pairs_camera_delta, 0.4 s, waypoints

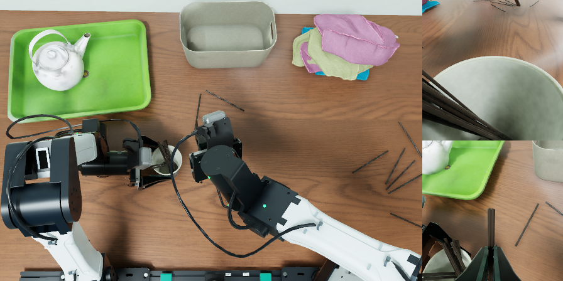R -23 -7 751, -43 -56 71, 90 -30 31, 3. L -108 56 866, 96 2 27, 7 94 -32, 66. Camera 904, 3 -33 -94

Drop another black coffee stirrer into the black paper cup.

R: position x=-68 y=+7 z=-16 rotation rx=+13.7 ry=-2.0 rz=-13.0 grip=-3 | L: position x=+0 y=+0 z=+0 rotation rx=+0.0 ry=+0.0 rz=-0.1 grip=-1
